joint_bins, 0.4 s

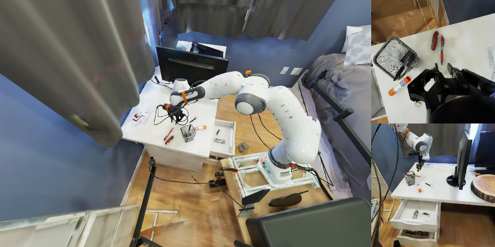R joints 48 51 0 -82 26 129 70, 427 576 97, -27 22 -94, 62 78 0, 36. Camera -216 602 1046, 54 -10 -84, -18 -98 0

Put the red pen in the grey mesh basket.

125 135 130 135 130 125 125 101
